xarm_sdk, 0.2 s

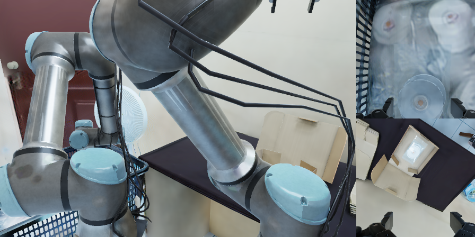R 320 -209 559, 47 2 -88, -1 100 1, 87. L 438 561 -184, -15 -4 -99, -86 49 11, 87. Camera -459 -83 498, 92 22 -31, 23 -97 0
right.set_servo_cartesian([319.5, -209.3, 558.5, 179.0, 28.2, 179.9])
right.set_gripper_position(844)
left.set_servo_cartesian([438.2, 561.5, -184.2, 173.6, -6.1, -119.2])
left.set_gripper_position(844)

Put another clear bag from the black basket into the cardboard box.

left.set_servo_cartesian([436.1, 559.7, -197.4, 173.4, -6.1, -119.1])
left.set_gripper_position(850)
